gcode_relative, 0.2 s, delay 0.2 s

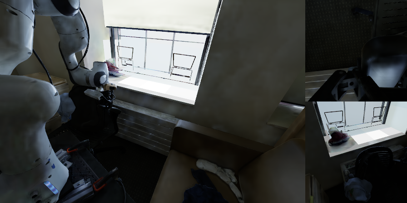R 429 304 -25, -2 -1 -100, -15 99 -1, 49. Camera 26 -420 498, 70 52 -48, 63 -78 7

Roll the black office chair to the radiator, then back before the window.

G91 G1 X-19.6 Y5.2 Z0.1 A-0.1 B0.1 C-2.1 S9.6
